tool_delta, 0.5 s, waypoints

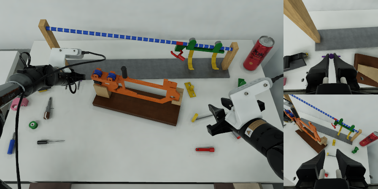R 197 501 251, -25 60 76, 91 -12 40, 31. L -271 640 447, 3 83 56, 100 0 -5, 11. Camera 705, -1 87 50, 100 1 0

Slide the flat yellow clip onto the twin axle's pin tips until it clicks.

R510509524501484559499 L502500499500500500489
